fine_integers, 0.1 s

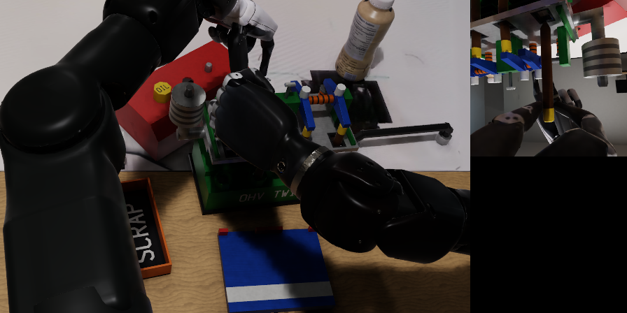R 493 83 234, 90 -15 -40, 19 98 6, 11, tips 0 97 169, -1 133 177, -14 100 120, -32 100 119, -50 103 119. L 564 58 195, -32 -21 -92, 85 -50 -18, 56, tips -2 88 168, -6 155 175, 7 102 116, 26 106 115, 44 111 111. Camera 6 217 759, 60 -17 -78, -7 -98 16
49262,8305,23444,2273,19687,-657,1087,-46,9747,16923,-102,13268,17677,-1432,10004,11980,-3196,9993,11936,-5039,10276,11873,56403,5837,19532,26371,15583,-6043,5552,-153,8797,16773,-628,15496,17489,727,10218,11606,2628,10628,11471,4416,11057,11117

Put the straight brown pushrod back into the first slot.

49245,8197,20726,2285,19749,-693,0,-47,9742,16925,-102,13271,17678,-1431,10004,11980,-3196,9993,11935,-5039,10276,11873,56385,5817,19534,26384,15557,-6054,6008,-153,8810,16770,-614,15412,17491,727,10218,11606,2628,10628,11471,4416,11057,11117
